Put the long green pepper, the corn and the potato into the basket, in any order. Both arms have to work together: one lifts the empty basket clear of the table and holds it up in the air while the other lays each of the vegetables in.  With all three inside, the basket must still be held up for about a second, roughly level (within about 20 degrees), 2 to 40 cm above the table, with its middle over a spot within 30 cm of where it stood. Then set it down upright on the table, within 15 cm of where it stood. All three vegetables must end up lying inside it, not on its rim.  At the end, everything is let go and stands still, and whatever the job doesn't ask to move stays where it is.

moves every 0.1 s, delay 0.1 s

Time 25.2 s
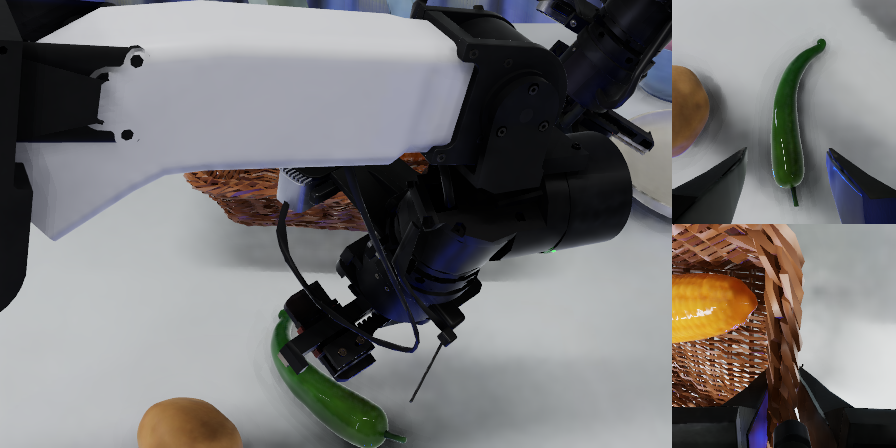C539 R537619421449586505586551492013 L502617368468587537574498567048

hold
hold
hold
L495510504
L491521509
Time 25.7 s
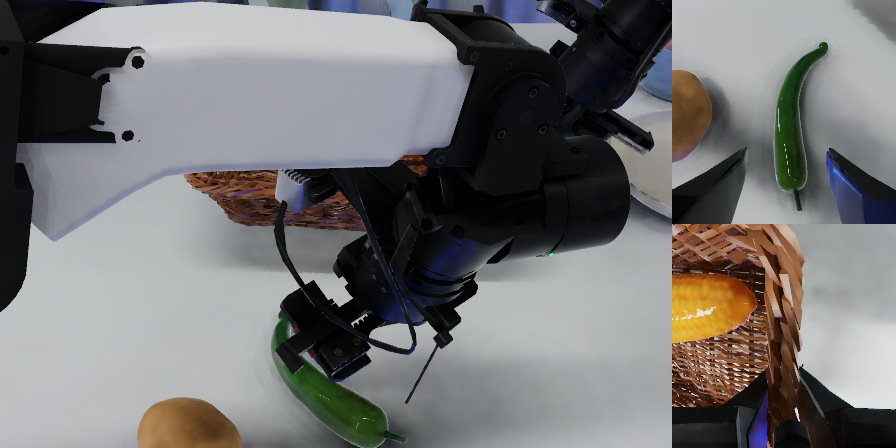C539 R537619421449586505586551492013 L500618368467587537575500567048

L491529513500499499500
L493531515
L496529512
L498526510
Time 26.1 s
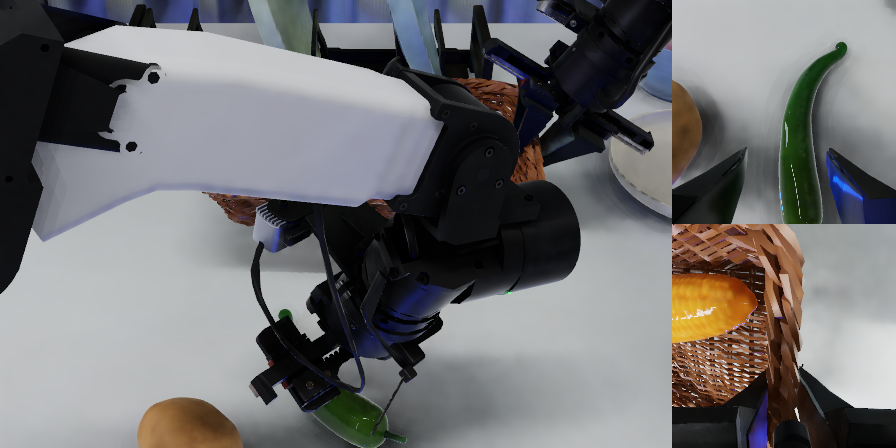C539 R537619421449586505586551492013 L496629372465586536574502567048

L500519508
L500515506
L501507505501500498460
L502503503501500499460
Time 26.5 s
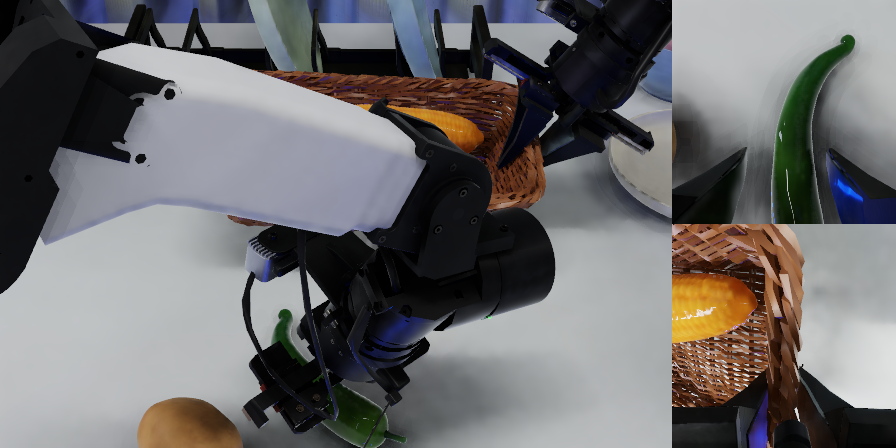C539 R537619421449586505586551492013 L495636374466587537574501567041

L502500502501499499466
L502500501501499499476
L502500501501499499476
L502500501501499499477
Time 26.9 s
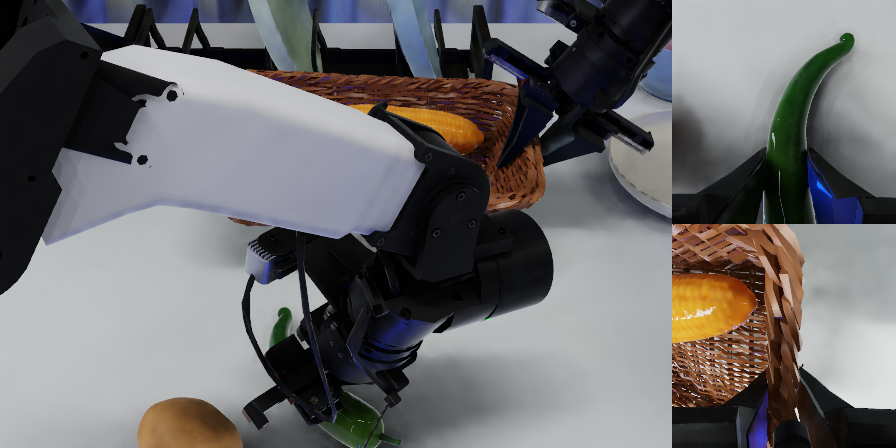C539 R537619421449586505586551492013 L495636374466587537574501567023

hold
hold
hold
L501483498500501499490
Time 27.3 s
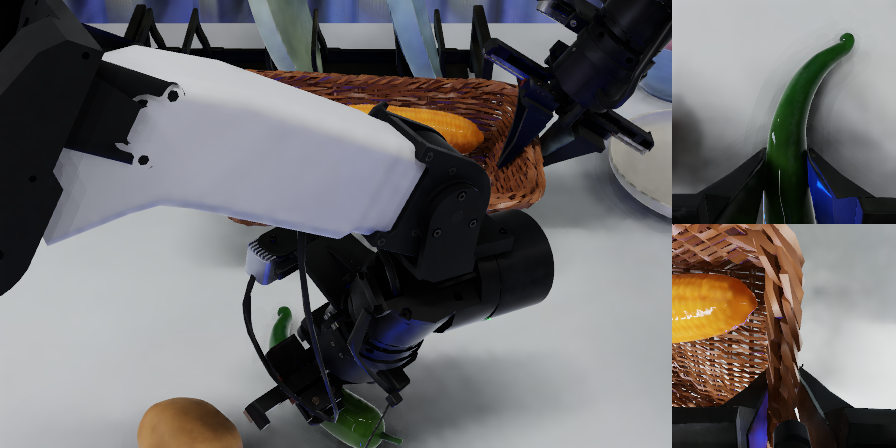C539 R537619421449586505586551492013 L495636374466586537574500568023

L501467495
L499450492494511499490
L498444489489521498490
L498446490486530497490
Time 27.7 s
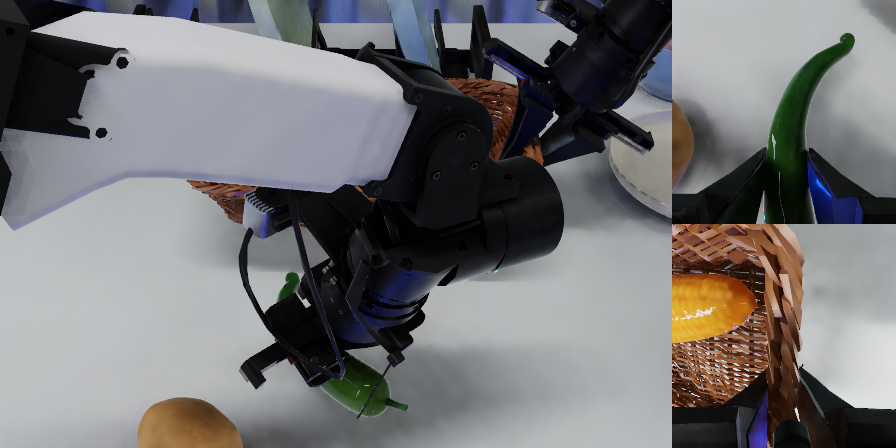C539 R537619421449586505586551492013 L496624373471588538579499562023

L499450493485535496490
L500456502487538496490
L501459509488540495490
L502468520491541494490
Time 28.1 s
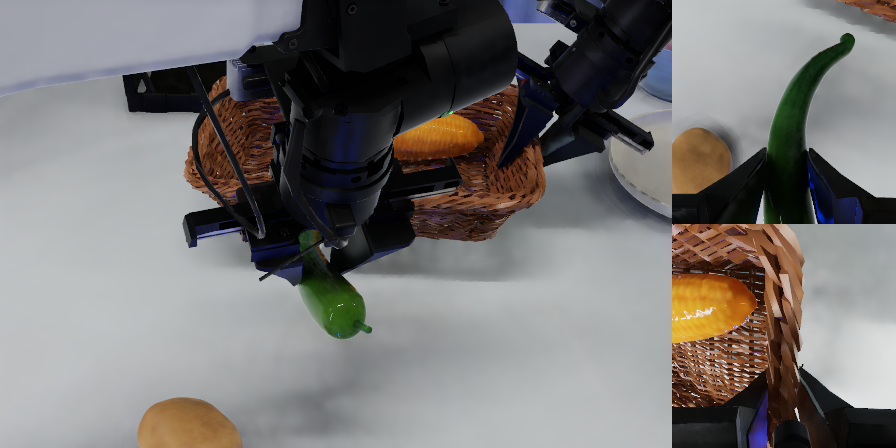C539 R537619421449586505586551492013 L496605373491595531597501525023

L503474527493542492490
L504483533496543491490
L507489537499544489490
L509494538502544488490
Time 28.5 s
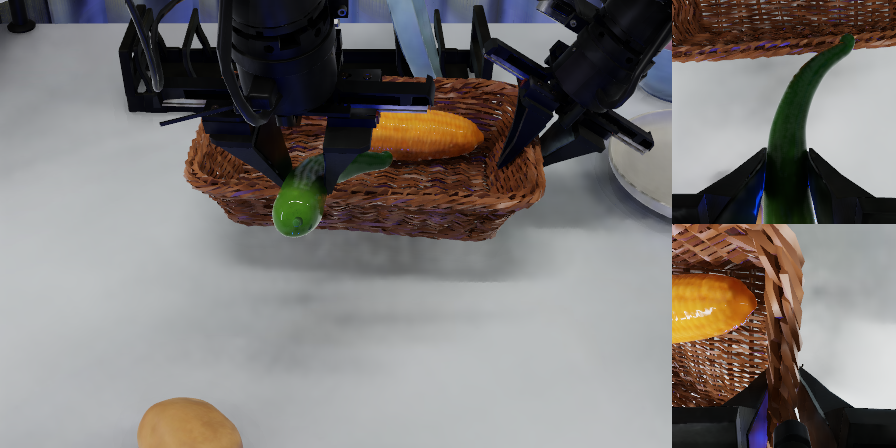C539 R537619421449586505586551492013 L496596384513597523597492478023

L510494539504543487490
L510493541508541485490
L510494541511540484490
L511497542514538483490
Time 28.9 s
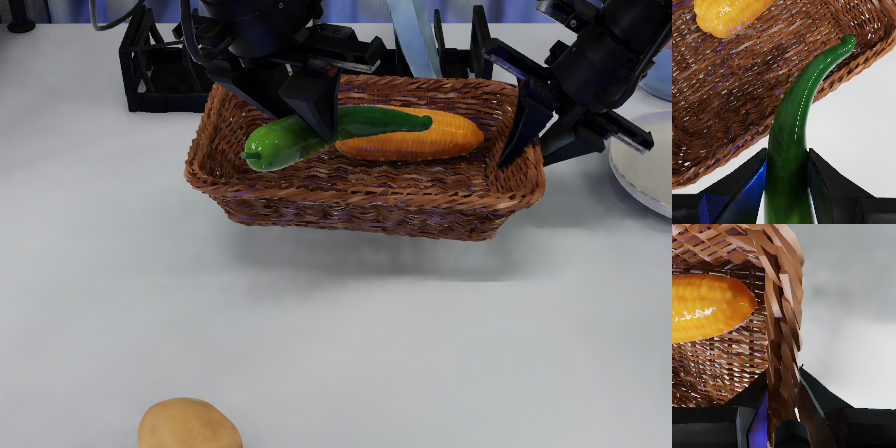C539 R537619421449586505586551492013 L497596400536592515574482435023

L513502542515536483490
L515516535514531485490
L516527527512528487490
L517534515506519492490
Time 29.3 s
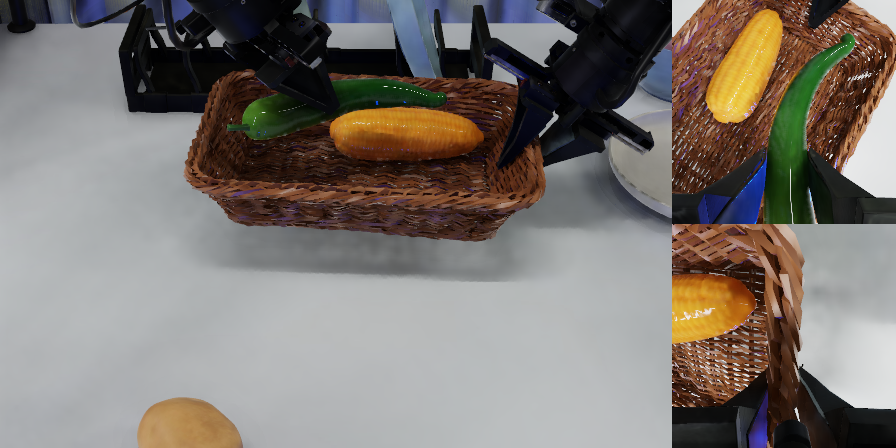C539 R537619421449586505586551492013 L499601415555583511542484411023

L517538506501511496490
L514528501500505497490
L513520500501503496490
L510507501502503496490
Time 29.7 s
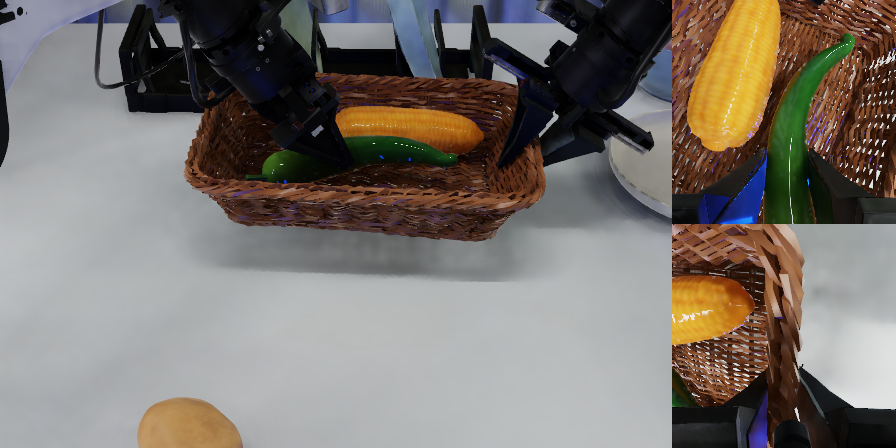C539 R537619421449586505586551492013 L502616417557582505531484406023

L507498501501502496490
L505495501501502496490
L505496500500502497490
L505496500500502497490
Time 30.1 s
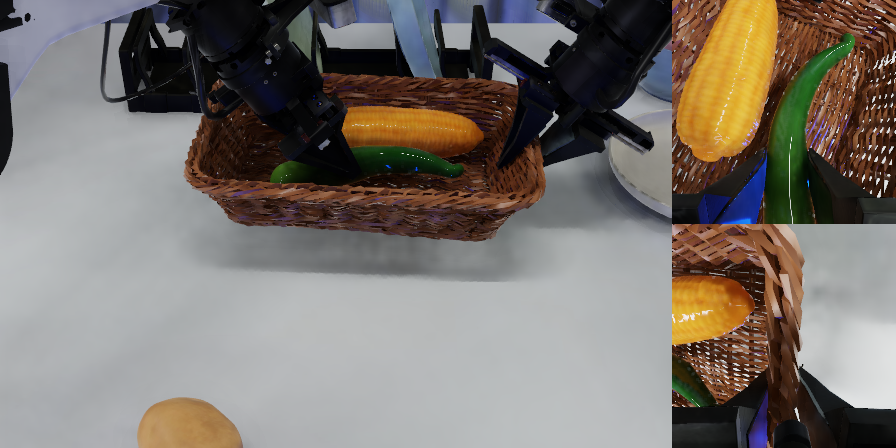C539 R537619421449586505586551492013 L503617417557582506530485406023

L504496499500502497490
L503497498500501497490
L502498499
L501497501
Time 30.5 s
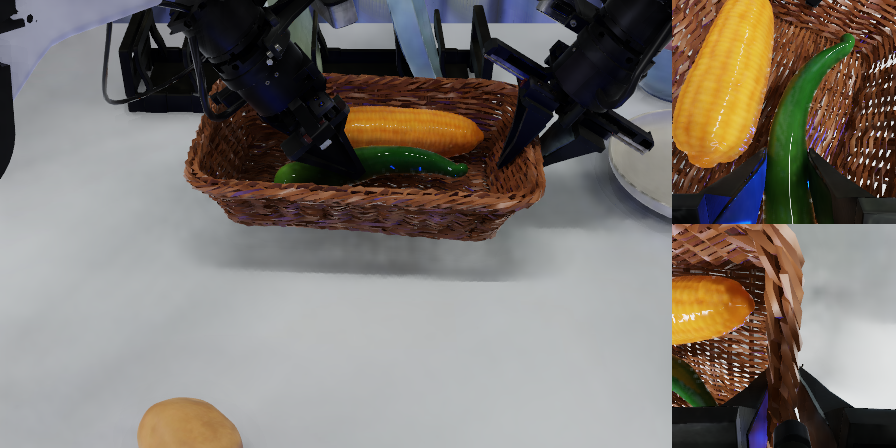C539 R537619421449586505586551492013 L504617417559581505529484406023

L501496501
L501496501
L500498500
L500499500
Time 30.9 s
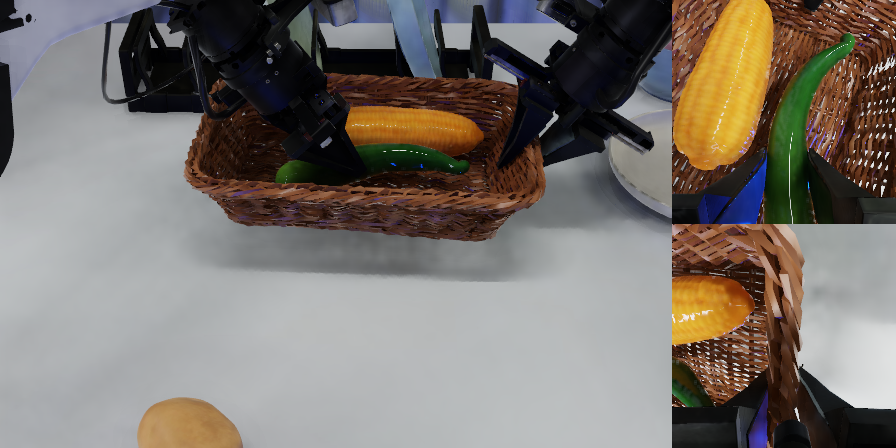C539 R537619421449586505586551492013 L504616417560580505529485405023

hold
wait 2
L500501500500500500515
L500500500500500500515
L496489499500500500513
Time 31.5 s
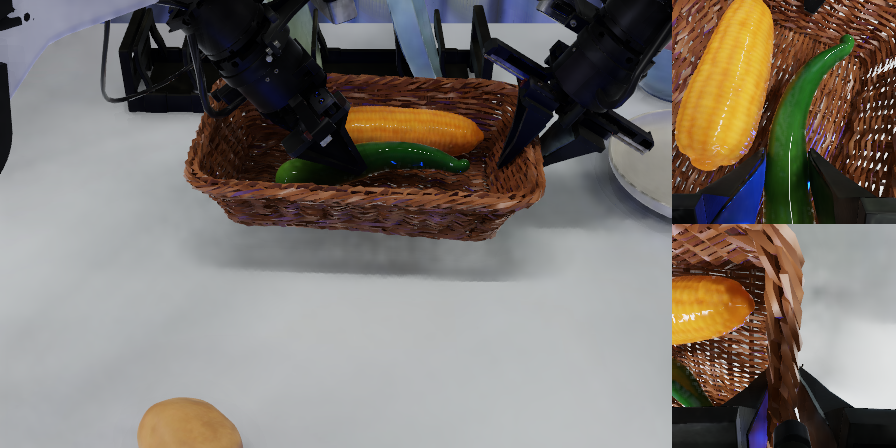C539 R537619421449586505586551492013 L504616417560580505529485405030

L493478498
L487466489499498501500
L482461479498496503500
L481472465495487507540
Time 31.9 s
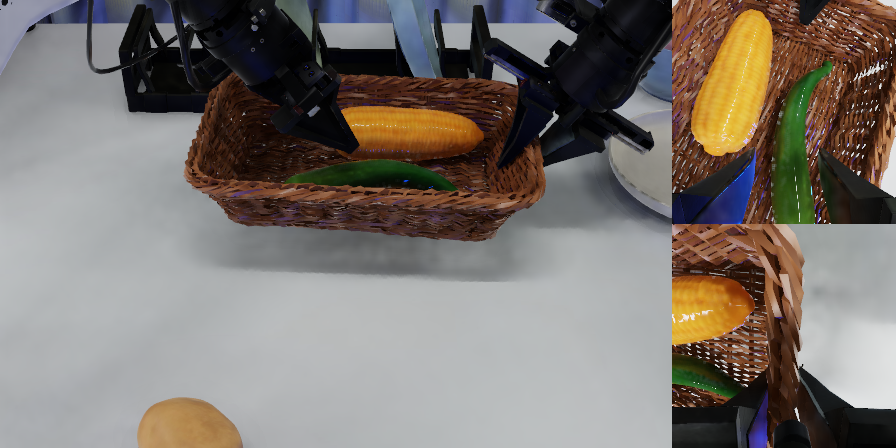C539 R537619421449586505586551492013 L501607415560580506530484406037

L480487456492479511540
L482498454492471513533
L484500457493467513513
L484500461495463513500
